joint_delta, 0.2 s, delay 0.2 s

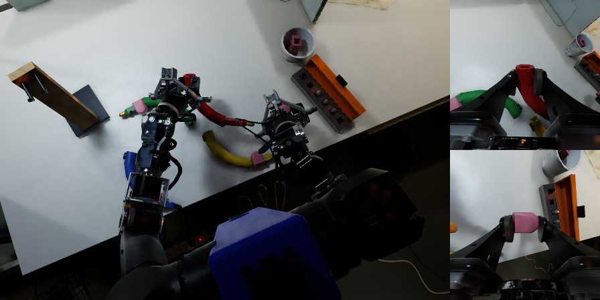R joints -11 14 -8 106 -11 -12 -62, 246 -231 99, 52 -33 -79, -3 -93 37, 41. L joints -29 -7 40 64 -37 -4 29, 416 -28 127, 60 -56 -57, -52 -81 25, 30. Camera 93 12 919, 14 -6 -99, -41 -91 0

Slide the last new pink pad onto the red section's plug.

R463611388570444648515459 L500500500500500500500470
